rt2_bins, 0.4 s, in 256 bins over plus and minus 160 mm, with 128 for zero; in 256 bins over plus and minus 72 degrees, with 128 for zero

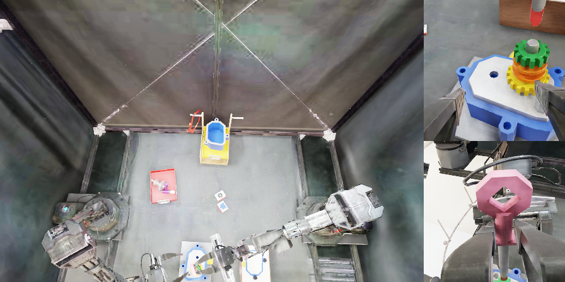R -191 54 234, -36 91 -23, 93 37 0, 14. L -181 113 84, 37 -88 -29, -92 -38 0, 60. Camera -167 16 1135, 44 0 -90, 2 -100 1

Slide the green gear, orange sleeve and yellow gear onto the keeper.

0 128 128 128 128 128 128 255 124 96 111 129 128 128 46
